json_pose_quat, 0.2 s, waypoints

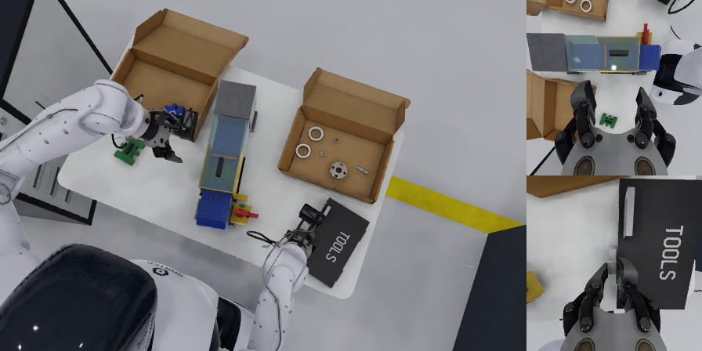R 363 -250 63, 55 -12 -83, -20 -98 0, 14. L 431 131 269, 11 -55 -83, -98 -20 0, 74. Camera 174 -186 1321, 24 9 -97, 36 -93 1
{"right": {"position": [0.363, -0.250, 0.063], "rotation": [0.031, 0.950, -0.096, 0.294], "gripper": 0.014}, "left": {"position": [0.431, 0.131, 0.269], "rotation": [0.187, 0.741, -0.603, 0.227], "gripper": 0.074}}

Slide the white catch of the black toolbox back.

{"right": {"gripper": 0.005}, "left": {"rotation": [0.187, 0.741, -0.604, 0.228], "gripper": 0.075}}
